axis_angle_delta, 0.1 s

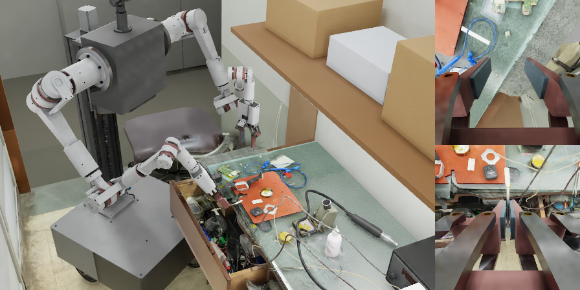R 563 -168 127, 37 37 -85, 79 -60 8, 5. L 408 238 93, 0 1 -100, -99 10 0, 48. Camera 1298 -1298 1292, -46 68 -56, 83 56 0

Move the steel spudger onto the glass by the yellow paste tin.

right position: 8.5 -2.9 -2.8; rotation: 0.00 0.00 -1.00 15.9; gripper: 0.0
left position: -0.1 -0.5 0.0; rotation: -0.41 0.43 -0.80 0.5; gripper: 4.9
